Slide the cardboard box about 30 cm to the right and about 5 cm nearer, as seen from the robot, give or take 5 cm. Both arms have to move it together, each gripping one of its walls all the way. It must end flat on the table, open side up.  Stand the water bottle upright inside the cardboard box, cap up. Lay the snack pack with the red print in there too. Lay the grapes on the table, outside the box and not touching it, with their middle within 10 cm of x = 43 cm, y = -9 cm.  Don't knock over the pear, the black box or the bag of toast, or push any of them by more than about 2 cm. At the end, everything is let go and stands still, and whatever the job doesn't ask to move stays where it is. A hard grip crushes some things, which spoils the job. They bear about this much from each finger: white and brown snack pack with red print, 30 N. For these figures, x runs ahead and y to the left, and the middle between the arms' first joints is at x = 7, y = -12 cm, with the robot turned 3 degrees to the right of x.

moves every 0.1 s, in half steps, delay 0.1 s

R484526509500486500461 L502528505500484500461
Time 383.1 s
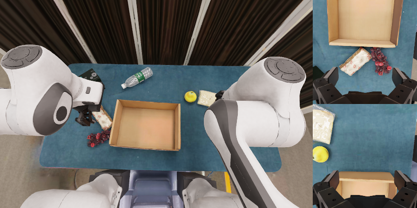C569 R566639289503600502498502400085e561555171 L443638295502600501496501400085e436555176

R469554518498470501461 L506556513500468500461
R456574524498442501463 L507578515498440501464
R448592525494422501479 L508592514496422500479
R445598524494410501494 L508596514496408500495
R446596526493404499500 L507594516495404498500
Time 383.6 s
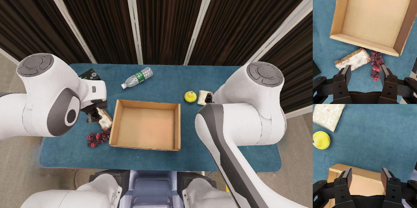C569 R559648293501600503532503405046e564553176 L444648297501600502531502405046e439553180

R449592527493402499500 L507590516497402497500
R451590528493402499500 L507588516497402497500
R452588530495402498500 L507588516497402497500
R455588531495404498500 L509588516495404498500
R457586530495408498500 L509586516495408498500
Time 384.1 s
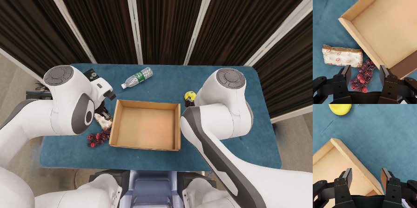C569 R548661298499600502581502441046e568549190 L445661299500600502581501441046e445550189

R457584530494412496500 L511584515495410498500
R460574529497422497500 L510576513497422497500
R465566529497432497500 L509568511497432497500
R468556527497446497500 L506560508497446499500
R472550526497460499500 L505554506499456498500
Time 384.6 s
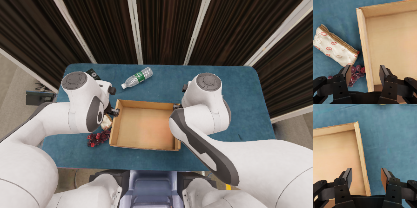C569 R539673302498600501599502486046e566547204 L447673302499600500599501485046e448548200

R477540521497476499500 L502546504500474500500
R481532515497486499500 L498540501500486500500
R495520504497494499500 L501524497
R509510496499498498500 L504510494498498496500
R514506496 L505504496
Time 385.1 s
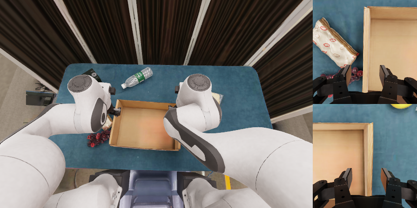C569 R536677303499600500600501495046e564547210 L447677302499600501600501494046e448547205

R514506496 L505504496
R511506495 L505504496
R511506495 L505504496
R511506495 L505504496
R511506495 L505504496
R509504496 L502504495
R506504495 L500504496
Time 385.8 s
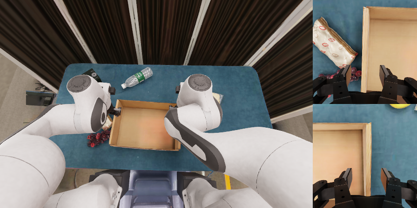C569 R537677303499600500600501494046e564547210 L447677302500600501600500495046e448547205

R503502497 L500504496
L500504496
L499502498
hold
hold
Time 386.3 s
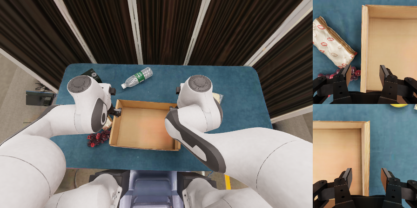C569 R538678303500600500600500495046e564547211 L447677302501600500600500495046e448547206

hold
R497526497 L495528502
R493552494500504500500 L494554505499502503500
R493552494 L494556507
R493566494 L495566509
R492568501 L496566511
R491566504 L497562512
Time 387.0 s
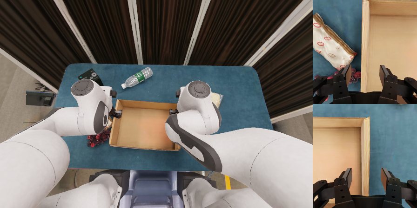C569 R538683301499600502600501495046e563547213 L447684301501600499600499495046e447547211

R489562505496504500500 L496554511
R489554505496504500500 L498546510
R487546506 L499538512
R487540506 L499530512
R486536508 L500528511
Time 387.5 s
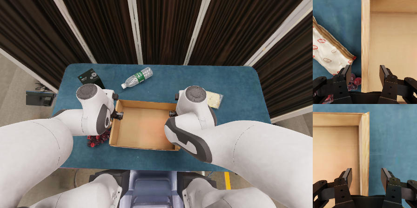C569 R538692301500600501600500495046e560548221 L447693301501600498600499493046e444547222

R485530507 L500522511
R485528507 L500520511
R484526507 L499518512
R485520507496504502460 L498510510503500503460
R487514506496504502460 L500504509503500503460
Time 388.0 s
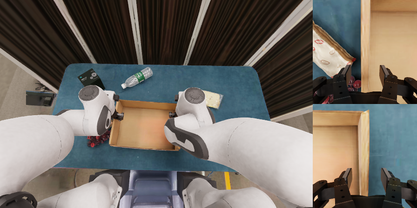C569 R539694301501600501600499495044e559548223 L447696301501600498600499493044e443548225

R487512506496504502460 L500502509503500503460
R487512506496504502472 L500502509503500503472
R493512503496504502487 L495502509505498502487
R500500500500500500500 L500500500500500500500
hold
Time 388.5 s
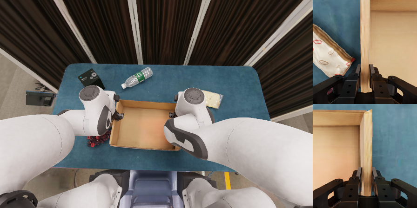C569 R538694301500600502600500495014e559548224 L447696301501600498600499493012e443548225

R500500500500500500514
L500500500500500500514
hold
R500500500500500500491
R500500500500500500486 L500500500500500500491
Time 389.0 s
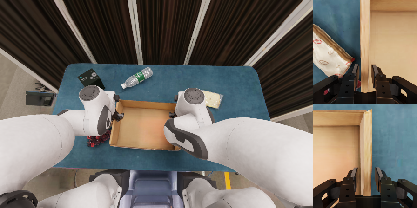C569 R538694301500600502600500495027e559548224 L447696301501600498600499493024e443548225

R500500500500500500487 L500500500500500500486
L500500500500500500488
hold
hold
hold
R522492490500500500486 L518492492501500502488
